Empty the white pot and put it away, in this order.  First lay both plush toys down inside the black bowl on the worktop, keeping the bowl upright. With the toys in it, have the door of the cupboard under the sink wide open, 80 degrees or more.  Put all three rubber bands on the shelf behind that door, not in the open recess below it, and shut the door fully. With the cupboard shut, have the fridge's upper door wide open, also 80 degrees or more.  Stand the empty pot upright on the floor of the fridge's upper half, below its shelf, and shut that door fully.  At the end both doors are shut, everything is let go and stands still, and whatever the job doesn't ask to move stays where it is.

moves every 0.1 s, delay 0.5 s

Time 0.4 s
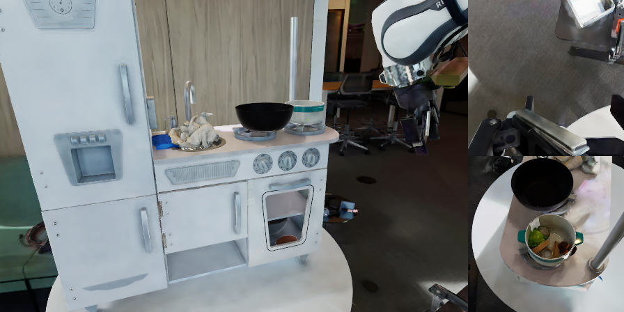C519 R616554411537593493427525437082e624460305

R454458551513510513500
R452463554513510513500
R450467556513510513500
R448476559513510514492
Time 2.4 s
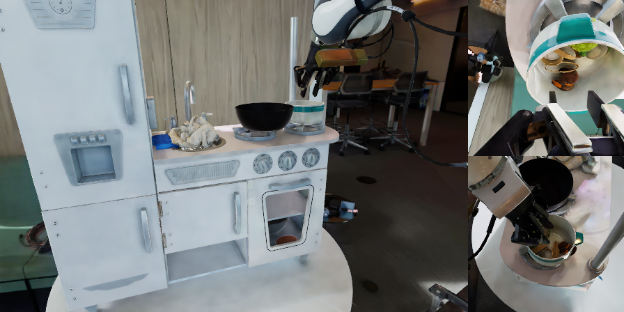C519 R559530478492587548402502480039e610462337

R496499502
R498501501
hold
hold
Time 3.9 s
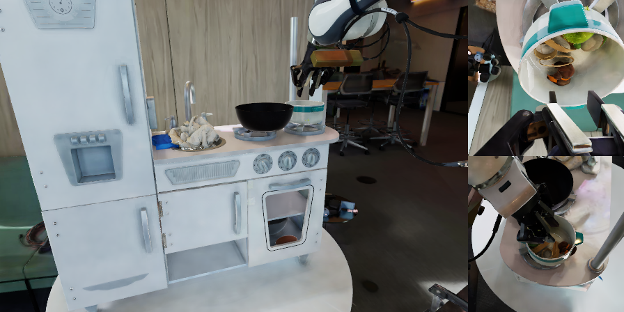C519 R557531480490587548402500481039e608463340

R502512509
R503510507
R503508505
R503508504
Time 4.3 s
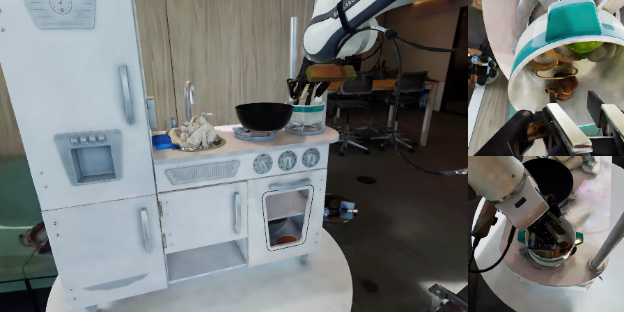C519 R556540484490587548402499481039e606465345

R504507503
R504508502
R504508502
R505508501
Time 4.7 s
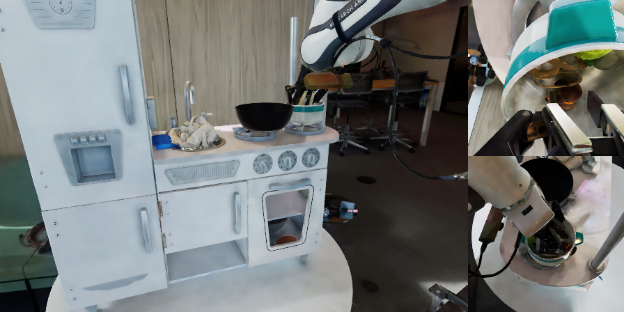C519 R555544486490587548402499481039e605466347

R505507500
R505505500
R505503499
R505502499
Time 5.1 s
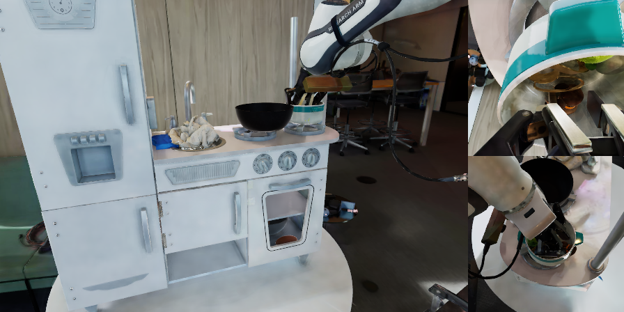C519 R555546487490587548402499481039e604466349

R505502499501499500461
R505502499501499500461
R505502498501499499464
R505501498501499499474
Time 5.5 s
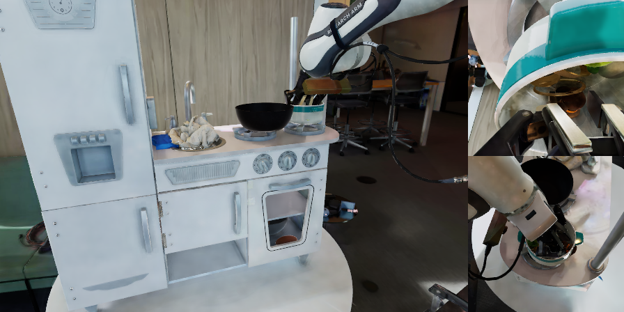C519 R555548487490587548402499481039e604467349

R504500498501499499477
R500500500500500500477
R500500500500500500477
hold
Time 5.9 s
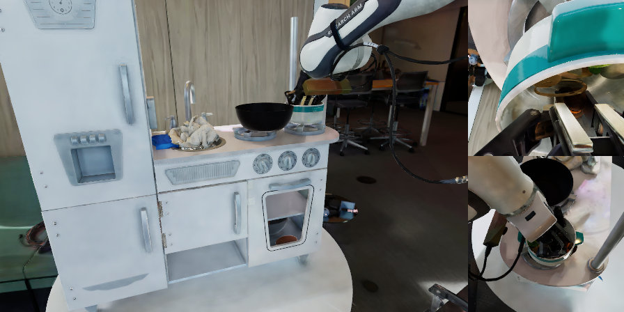C519 R555548488490587548402499481025e604467349

hold
R500500500500500500480
R500500500500500500480
R501493498500500500480
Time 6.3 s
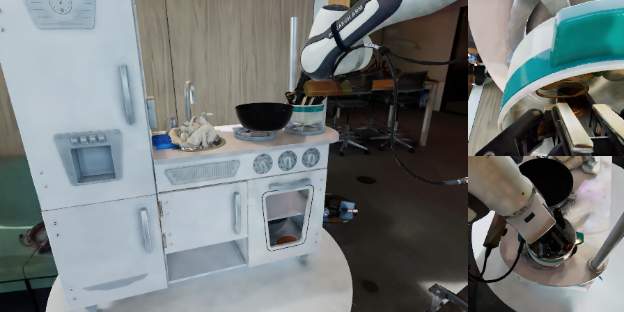C519 R555548488489586549402499481023e604467349

R501485497500499499490
R502472493
R504462489499499499481
R505452484499499498481
R505446480498499498481
R503451480
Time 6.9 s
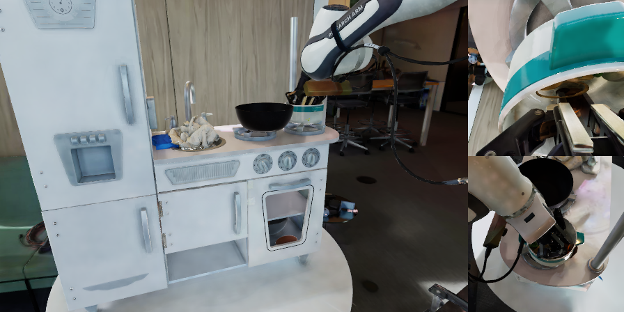C519 R555548488489586549402499481020e605467349

R501459481
R498474487
R497487492
R496495496
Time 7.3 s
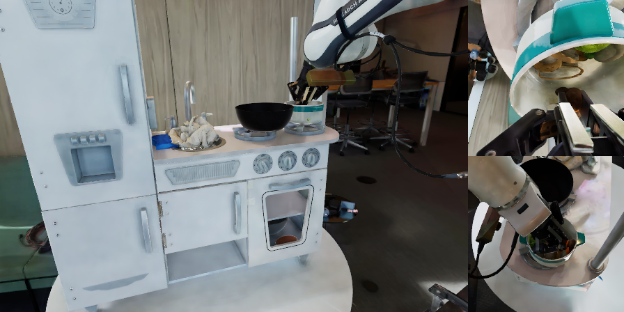C519 R557539486489586550402499481019e606465345

R496498497
R496498497
R495498498
R495497499
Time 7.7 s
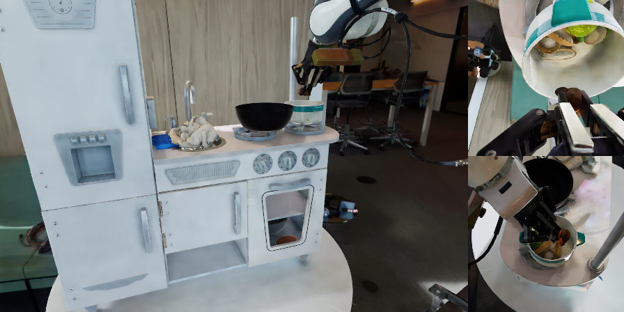C519 R558527482490586550402500481019e609462339

R496497500
R497498501
R498500502
R499502502
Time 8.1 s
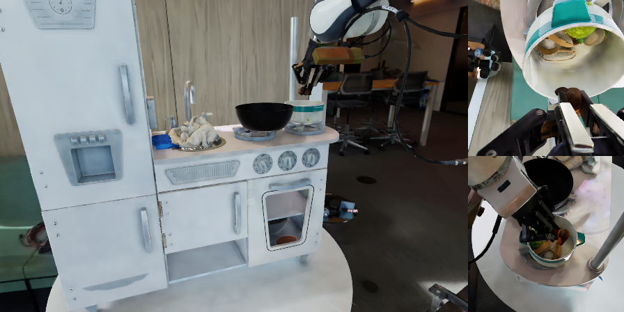C519 R558527481490586550402500481018e609462339

R499502502
R500502502
hold
hold
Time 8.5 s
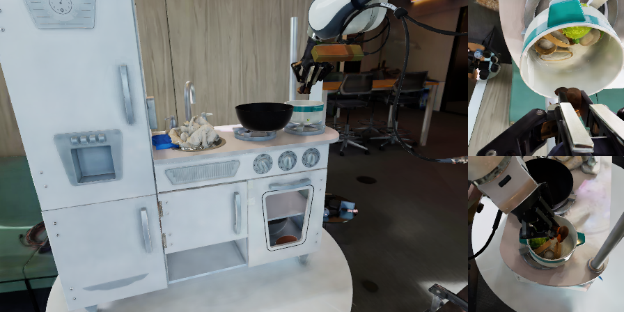C519 R557526480490587549402501480018e609462339

hold
hold
hold
R496500495499497499490
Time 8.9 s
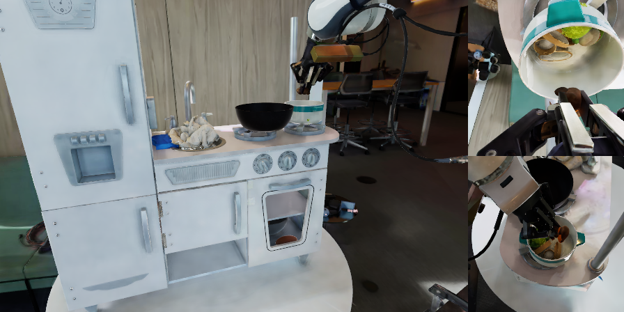C519 R557526481490587548402500480018e608462339

R490500490498494498490
R479500479496488496490
R470499469494484494490
R460498458492478492490
R455497451490474491490
R454497447489472490490
